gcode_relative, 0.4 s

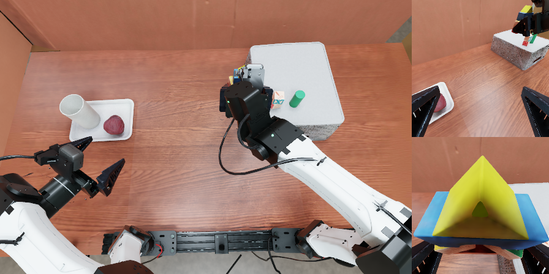R 404 -59 250, 87 -3 -49, -3 -100 -1, 85. L 220 292 281, 79 -53 -31, -56 -83 -1, 100. Camera 68 37 784, 35 2 -94, -2 -100 -3

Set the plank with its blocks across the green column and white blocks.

T1 G91 G1 X2.5 Y-52.6 Z-1.2 A0.4 B0.0 C0.3 S81.1
T2 G91 G1 X0.0 Y0.0 Z0.0 A0.0 B0.0 C0.0 S100.4
